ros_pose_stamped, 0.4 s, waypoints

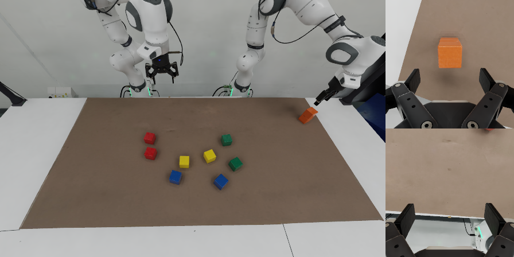R 346 -143 289, 0 1 -100, 8 -100 -1, 87. L 363 744 167, 0 0 -100, 42 -91 0, 88. Camera 988 -29 792, -58 4 -81, 3 100 2
right_pose: {position: {x: 0.3464, y: -0.1428, z: 0.2890}, orientation: {x: -0.999, y: -0.039, z: 0.001, w: 0.003}}
right_gripper: {position: 0.0872}
left_pose: {position: {x: 0.3634, y: 0.7439, z: 0.1669}, orientation: {x: 0.977, y: 0.215, z: 0.001, w: 0.001}}
left_gripper: {position: 0.0875}

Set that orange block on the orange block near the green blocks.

finished: true
